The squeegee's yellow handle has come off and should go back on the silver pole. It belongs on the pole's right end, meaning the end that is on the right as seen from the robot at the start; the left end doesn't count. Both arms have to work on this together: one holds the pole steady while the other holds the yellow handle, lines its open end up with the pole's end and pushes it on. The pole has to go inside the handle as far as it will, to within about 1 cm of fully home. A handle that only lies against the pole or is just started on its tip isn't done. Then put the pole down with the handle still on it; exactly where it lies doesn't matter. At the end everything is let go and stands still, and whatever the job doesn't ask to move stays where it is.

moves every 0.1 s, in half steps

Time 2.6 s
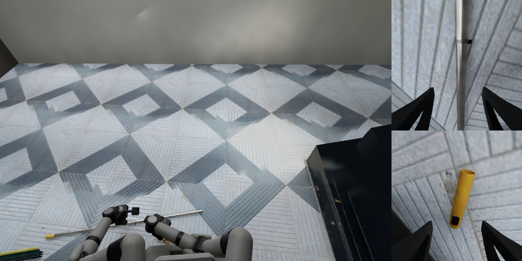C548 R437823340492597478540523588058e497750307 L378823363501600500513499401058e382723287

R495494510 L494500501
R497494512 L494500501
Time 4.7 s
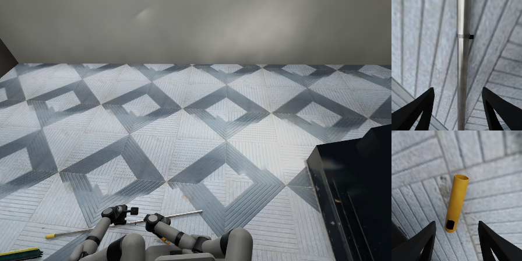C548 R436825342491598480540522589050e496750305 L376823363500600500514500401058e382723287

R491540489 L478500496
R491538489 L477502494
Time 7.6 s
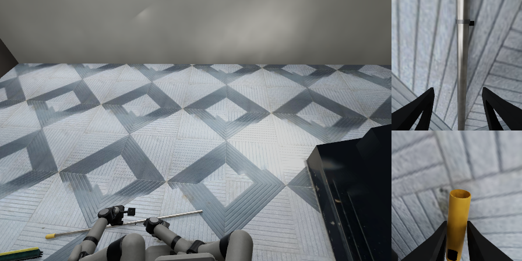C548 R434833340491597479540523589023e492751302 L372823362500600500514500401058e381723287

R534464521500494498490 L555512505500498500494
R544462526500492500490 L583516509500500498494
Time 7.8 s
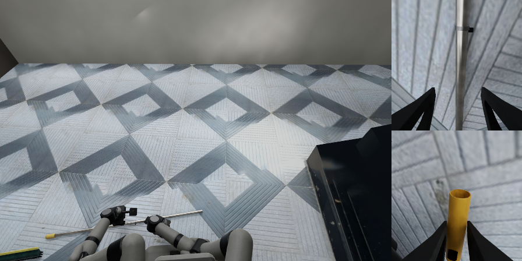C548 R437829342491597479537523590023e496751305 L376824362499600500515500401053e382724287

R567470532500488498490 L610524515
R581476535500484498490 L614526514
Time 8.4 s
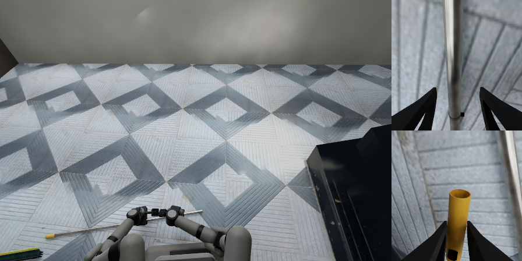C548 R458823354493598482521519596023e520751312 L404833364500600499514499401052e390735290

R601500533506480505490 L568520516
R604502537506480505490 L545518512502498500500
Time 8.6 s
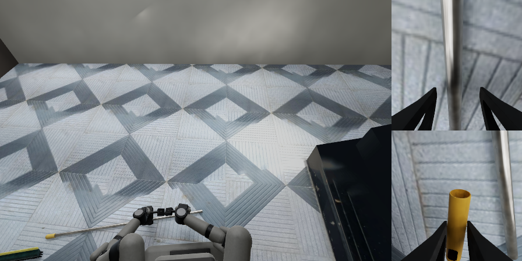C548 R470823358492598485511516598023e532750310 L414836365502600499514499401052e394739291

R601504535508480505490 L517510509
R599504534509480507490e589478488 L505508508
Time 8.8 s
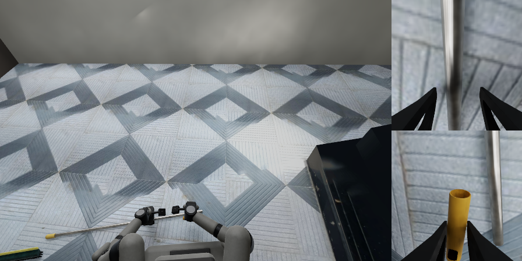C548 R479823363490599488503512599023e541749309 L414838365501600499515499401052e395740292

R599506534507480507490e585476487 L503504506502500502478
R603510531507480507490 L503500508502500502478
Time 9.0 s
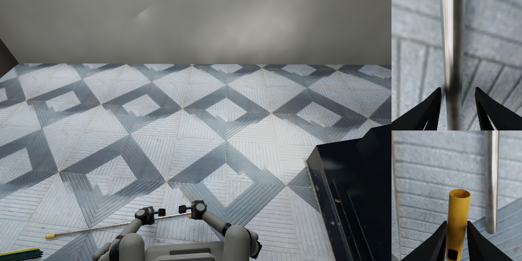C548 R489823367488599490495509599023e548747307 L414838365501600499515499401034e396740292

R600506542509482509490 L505496510502500502460
R593510532505482510490 L507496507502502500472
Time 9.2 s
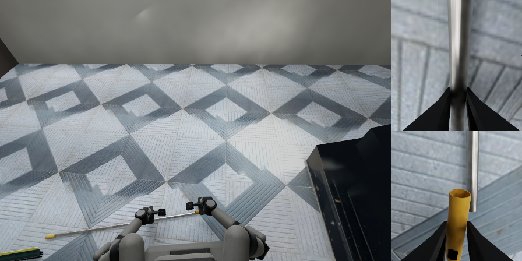C548 R498823373485599494488504599023e555745306 L414838365501600499515499401018e396740292

R588520522503486508490 L505498506502500500483
R587520527503490508490 L503498506502500502483
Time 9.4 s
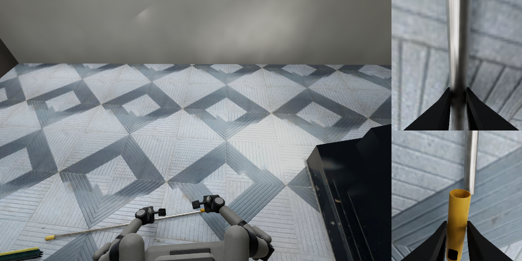C548 R506824376482598495482502598023e558743305 L414838365501600499515499401018e396740292

R572522524501492506490 L503490506502500500483
R560520525501496506490 L505484506
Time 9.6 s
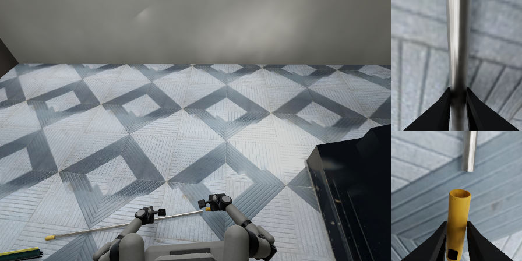C548 R514827378480598495480501598023e560742305 L414838365501600499515499401018e396740292

R519516516501498506490 L503474506502500496490
R489510513 L503464506503500492490
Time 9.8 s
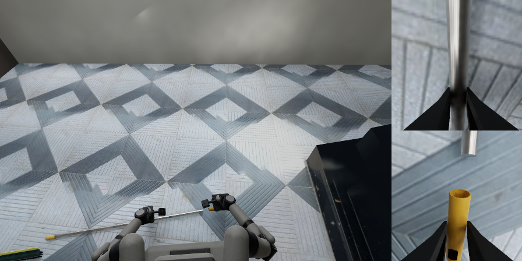C548 R517829379480598495480501598023e560742305 L415836366503600500515500401018e394739291

R470498507 L501460506503500492490
R470488505 L500460504501500492490
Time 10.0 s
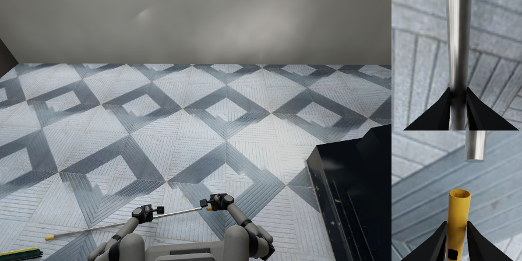C548 R514829380478597495480501598023e559743306 L414832366505600501515500401018e392737290

R484488501 L506472499499502494490
R488488499 L504478502501500494490
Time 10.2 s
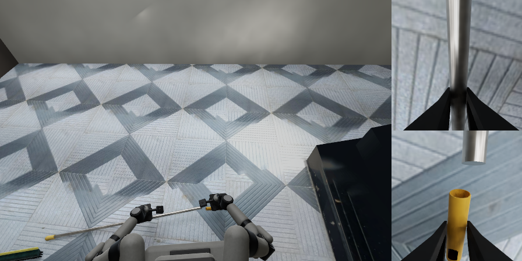C548 R513829380478597495480500598023e559743306 L414830366506600501515500401018e391736290

R492492499 L506486503
R496496498 L506492503
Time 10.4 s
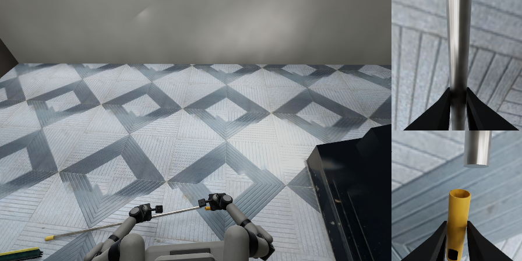C548 R512828380477597495480500598023e558743306 L413828366507600501516500401018e390735289

L510496501
L510496501
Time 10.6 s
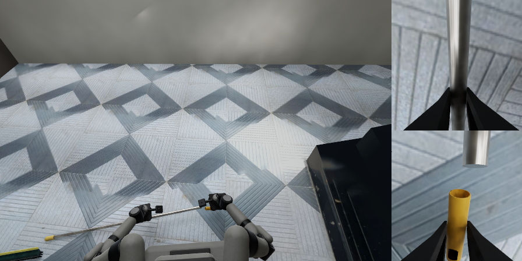C548 R512828380478597495480500598023e558743306 L413828366507600501516500401018e390735289

L508498501
L508498501
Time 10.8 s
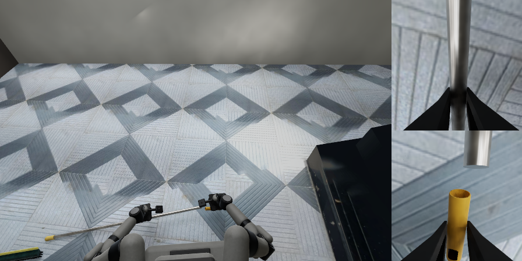C548 R512828380478597495480501598023e558743306 L413828366507600501516500401018e390735289

L508498501
L508498501
L508498501
L508496503
L508498501
L506498501
L506498501
L504498502
L504498502
L504498502
L504498502
L504498502
L504498502
hold
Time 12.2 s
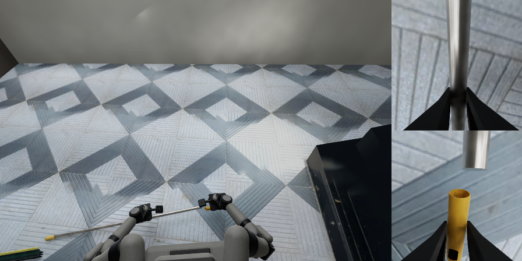C548 R511828380478597495480501598023e558743306 L414828366508600501515500401018e390735289

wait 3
R491494509502498498490
R481488518502496496490
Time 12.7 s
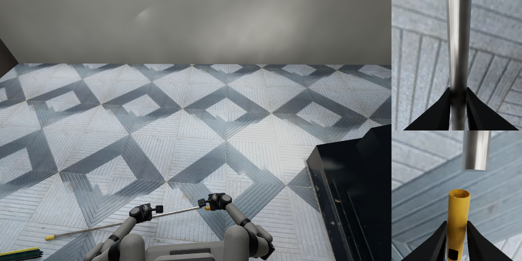C548 R511827380479598495479501598023e558742307 L414828366508600501515500401018e390735289

R473484514
R474486506
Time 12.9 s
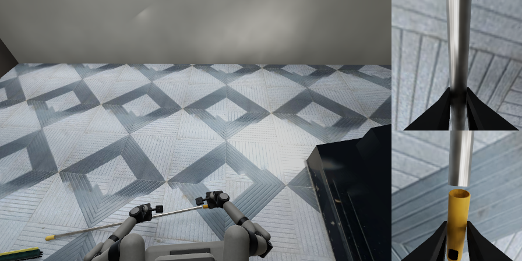C548 R508825382480598496478500598023e557742308 L414828366508600501515500401018e390735289

R482494496
R482494496
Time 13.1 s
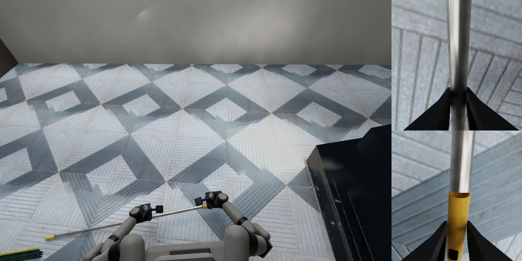C548 R507825382480598495478501598023e556742308 L414828366508600501515500401018e390735289

R486494499
R488494499
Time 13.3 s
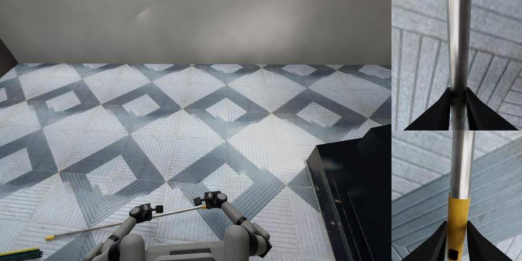C548 R505824381480598495478501598023e556743308 L414828366508600501515500401018e390735289

R492492501
R492490501
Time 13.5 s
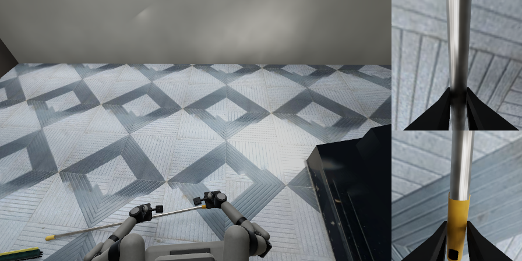C548 R505823381480598495479501598023e556743309 L414828366508600501515500401018e390735289

R492488501
R492488501
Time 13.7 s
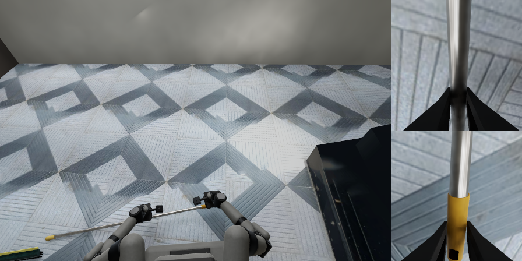C548 R505823382481598495479501598023e556742309 L414828366508600501515500401018e390735289

R492490501
R490492501
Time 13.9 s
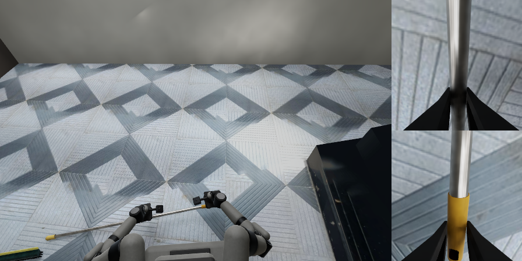C548 R505822382481598495479501598023e556742309 L414828366508600502515500401018e390735289

R490494501
R492494501
R492494501
R490494501
R492494501
R492494501
R492494501
R492494501
R492494501
R492494501
R494496501
R494496501
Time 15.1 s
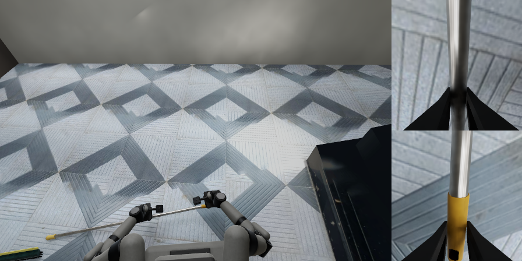C548 R505822382481598495479500598022e556742309 L414828367508600502515500401018e390735289

R494498501
R494498501
R490500499500502502490
R486502497498506502490
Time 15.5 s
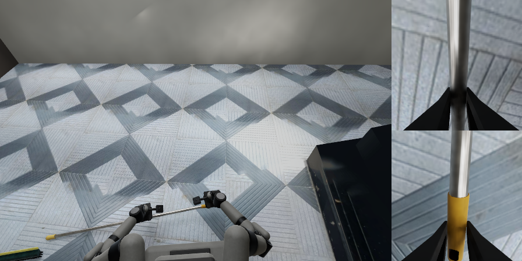C548 R505822382481598495480501598022e556742309 L414828367508600502515500401018e390735289

R484500495499504494490
R481498494503502488490
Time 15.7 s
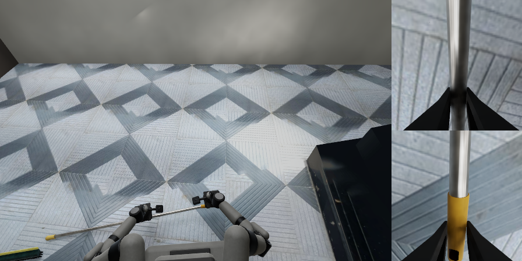C548 R504822382483598496482501598022e556742309 L414828367508600502515500401018e390735289

R479494494504498482490
R479494494502498480490
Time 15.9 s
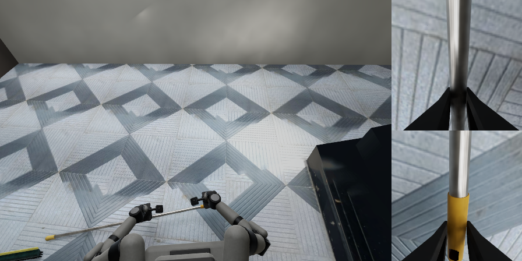C548 R504821381493600498481500598022e554742310 L414828366508600501516500401018e390735289

R475494492502498480490
R475494494502498482490
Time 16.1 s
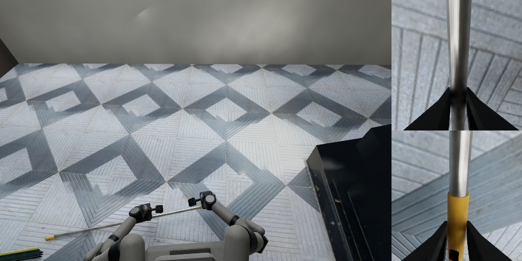C548 R502820381500600499480501598022e552741312 L414828366508600501515500401018e390735289

R475498494503498484490
R480500496501500486490
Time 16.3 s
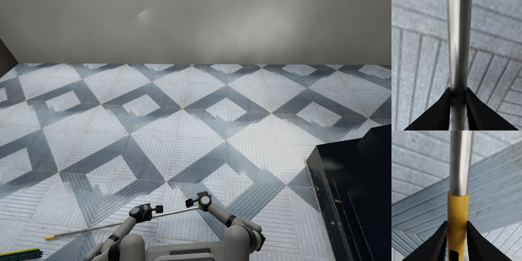C548 R500820380506600500480501598022e550741314 L414828366508600501515500401018e390735289

R473504494499502492490
R467506493
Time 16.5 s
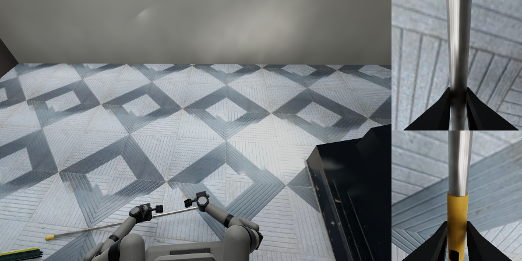C548 R499820381509600500481501598022e548741315 L414828366508600501516500401018e390735289

R457508490
R451508488
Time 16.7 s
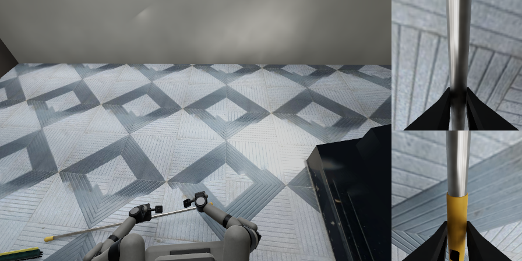C548 R498820381510599501482501598022e547742315 L413828366507600501516500401018e390735289

R447506487498496504490e477498512 L508498503
R444502485499496506490e477496514 L512496505
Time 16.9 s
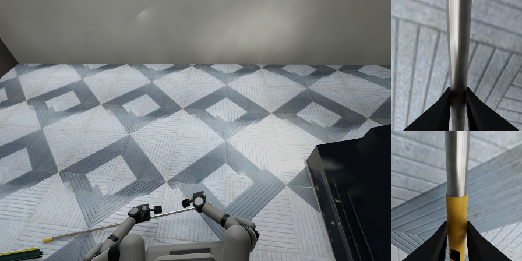C548 R496820381512599502482500598022e545741317 L411828366506600501517500401018e390734289

R450502484497496508490 L518496504
R452502484497496508490 L522496504
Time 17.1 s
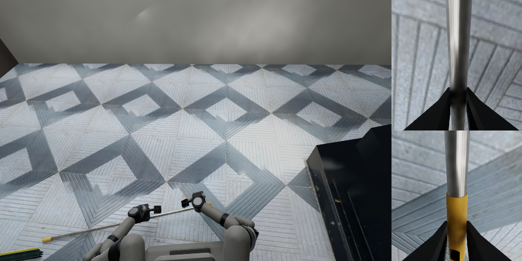C548 R495820381512599502482500598022e544740318 L410828366505600501517500401018e389734289

R456502484497496508490 L526496504502504496490
R458502484497496508490 L527496506502504496490
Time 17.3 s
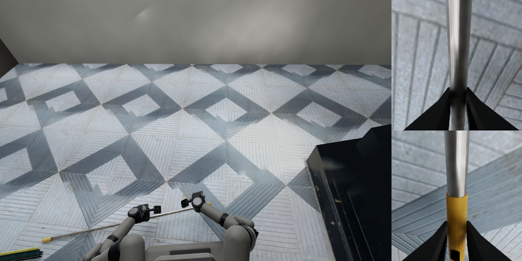C548 R495820381512599502483500598022e544740318 L410828366505600501517500401018e389734289

R461502485497496508490 L529496506501504494490
R461502485497496508490 L531496505501504494490
R461502485497496508490 L530496503501504494490
R461502485497496508490 L530496503501504494490
R461502485497496508490 L531496505501504494490
R461502485497496508490 L531496505501504494490
R461502485495498512490 L531496505501504494490
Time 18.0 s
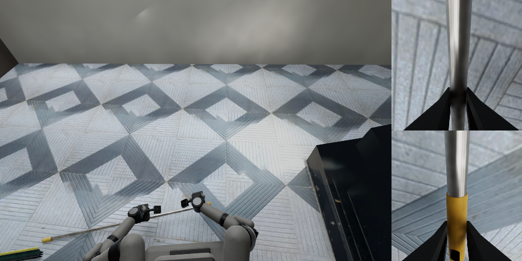C548 R495820381512599502483500598022e544741318 L410828366505600501517500401018e389734289

R459502486495498516490 L530496503501504494490
R459500486495498514490 L530496503501504494490
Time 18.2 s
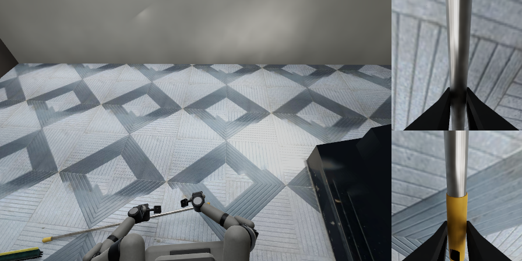C548 R492820380508600501483500599022e544741317 L411828366505600501516500401018e390734289

R465500487497496510490 L528496504501504494490
R488504495 L514500499
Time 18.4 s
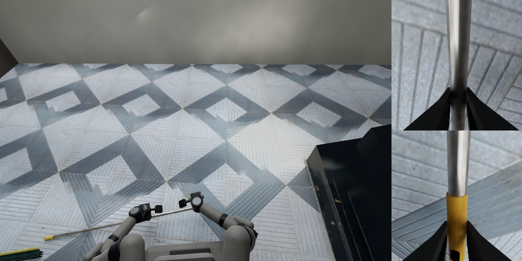C548 R490820380506600501482500598022e543741317 L412828367506600502516501401018e390735289

R490504495 L512502499
R490504495 L512502499
R490504495 L512502499
R490504495 L512502499
R490504495 L512502499
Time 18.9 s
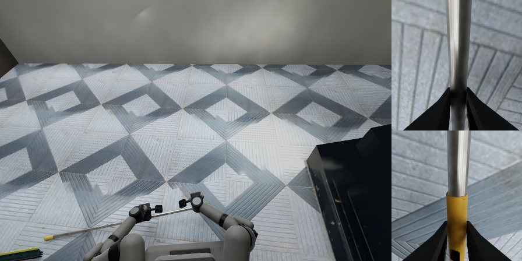C548 R490820380506600501482500598022e543741317 L412828367506600502516501401018e390735289

R490504495 L512502499
R492502495 L512500499
